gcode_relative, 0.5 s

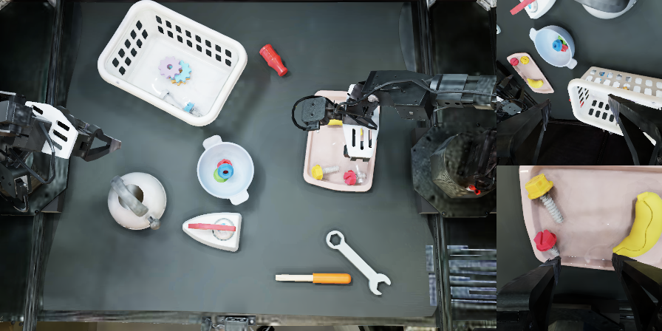R 49 -240 74, -15 -2 -99, 98 -10 -15, 54. L 6 222 253, 1 -51 -86, 48 76 -44, 60. Camera -200 -29 998, 21 1 -98, 1 -100 -1

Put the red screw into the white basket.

T1 G91 G1 X-35.3 Y-3.2 Z-5.8 A1.2 B5.1 C12.1 S55.0
T2 G91 G1 X0.0 Y-0.3 Z0.0 A0.0 B0.0 C0.0 S60.3
